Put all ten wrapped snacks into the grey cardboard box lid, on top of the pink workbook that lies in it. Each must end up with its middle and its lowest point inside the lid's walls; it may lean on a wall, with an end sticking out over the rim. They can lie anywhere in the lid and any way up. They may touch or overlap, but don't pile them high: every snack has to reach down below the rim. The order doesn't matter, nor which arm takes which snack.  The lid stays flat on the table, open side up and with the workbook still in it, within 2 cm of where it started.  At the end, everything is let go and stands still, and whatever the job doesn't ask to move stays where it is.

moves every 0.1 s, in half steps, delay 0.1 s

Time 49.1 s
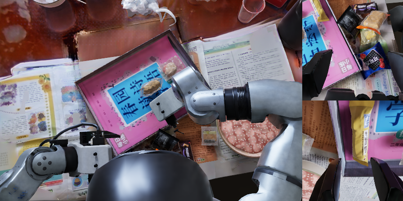C577 R526660286512599504457501590034e557601268 L483649252571570506499509400071e422608215

R562450469484554567500e622474385 L600560455490566499500
R553450478494554570500e595458370 L581580441486564517500
R550450482502554573500 L550564464494540517500
R550448490507554575500 L534544482499526512500
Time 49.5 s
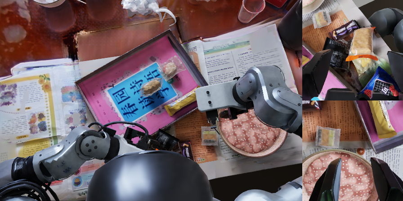C577 R542654278478597495494504600034e577595248 L502656247570568478462510408071e428625235

R556442500518554573500 L513524491499510508500
R560440505524552569500 L506508501502504502500
R556450506522538551500
R552464506518528532500 L502496504
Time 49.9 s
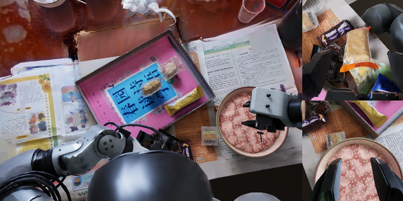C577 R553647274443582511524503597034e578580232 L504661245566570472455506411071e433629240

R536480504509516513500 L502496504
R526490503504510502500 L502496502
R516496502500506498500 L502496504
R516498504 L502496504
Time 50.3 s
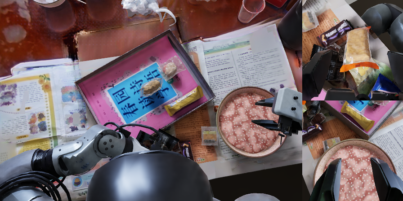C577 R556643274436574520531501595034e578578231 L504661245566570472455506411071e433630240

R514500504 L502496504
R514500504 L502494504
R514500504 L502494504
R514500504 L502496502
R514500504 L502496502
R514500504 L502496502
R512500503 L502496502
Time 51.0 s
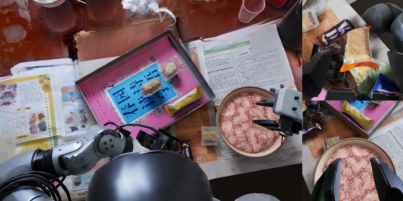C577 R557643274437575520532501595034e578578230 L504661245566570472455507411071e433629240

R508500501 L502496502
L502496500
L502496500
L502496500
L502496502
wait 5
